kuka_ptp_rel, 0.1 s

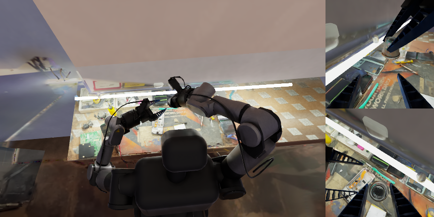R joints 5 -167 -31 -118 30 -22 101, 413 -39 214, 49 35 -80, 57 -82 0, 38. L joints -22 35 0 -127 -97 -55 -65, 406 24 170, 46 -88 -15, -88 -47 2, 61. Camera -122 40 1145, 46 -2 -89, -9 -100 -2

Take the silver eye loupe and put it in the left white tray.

R: GRIP(0.0)
L: PTP_REL {A1 -0.33, A2 0.00, A3 -0.84, A4 -0.43, A5 -0.82, A6 0.33, A7 -0.58}
L: GRIP(61.1)
